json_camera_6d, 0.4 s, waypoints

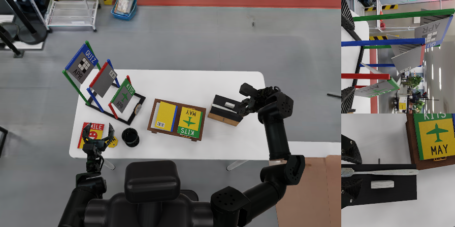R 367 -18 1229, -33 23 91, 35 -87 35, 28. L -369 35 1214, 1 -90 44, 100 2 2, 93. Camera 1315, 2 -37 -93
{"right": {"position": [0.367, -0.018, 1.229], "rotation": [-0.877, -0.433, -0.210, 0.346, -0.870, 0.351], "gripper": 0.028}, "left": {"position": [-0.369, 0.035, 1.214], "rotation": [0.028, -0.436, -0.900, 1.000, 0.024, 0.019], "gripper": 0.093}}

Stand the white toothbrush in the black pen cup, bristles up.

{"right": {"position": [0.362, -0.008, 1.270], "rotation": [-0.877, -0.433, -0.208, 0.346, -0.870, 0.352], "gripper": 0.027}, "left": {"position": [-0.369, 0.035, 1.214], "rotation": [0.028, -0.436, -0.900, 1.000, 0.024, 0.019], "gripper": 0.093}}
